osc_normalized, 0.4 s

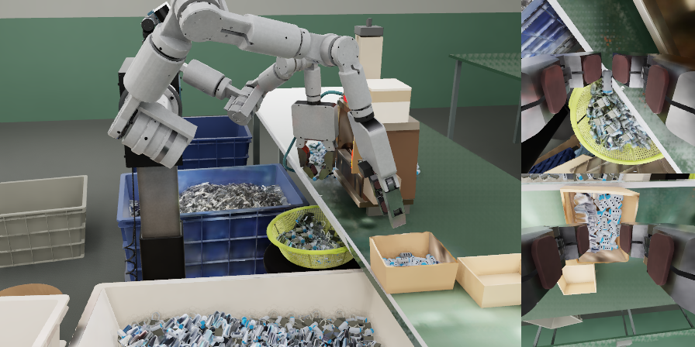R 596 -518 175, 35 8 -93, 0 100 8, 52. L 559 111 52, 11 11 -99, 81 -58 2, 17. Camera 84 -1769 769, 13 93 -34, 99 -14 0

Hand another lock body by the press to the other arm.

[0.000, 0.000, 0.000, 0.000, 0.000, 0.000, -0.04, 0.054, -0.102, 0.047, -0.074, -0.023, -0.628, 0.67]
